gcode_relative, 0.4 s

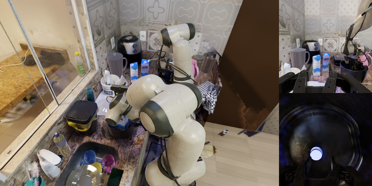R 90 -681 34, -3 0 -100, -7 -100 0, 52. L 373 -199 342, 5 -100 -4, -100 -5 3, 42. Camera 72 623 1031, 19 -72 -66, -97 -26 0

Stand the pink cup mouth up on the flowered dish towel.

T1 G91 G1 X1.1 Y1.0 Z50.4 A0.3 B0.0 C0.2 S52.5
T2 G91 G1 X-0.9 Y-9.3 Z3.9 A-1.1 B-0.3 C0.7 S41.9
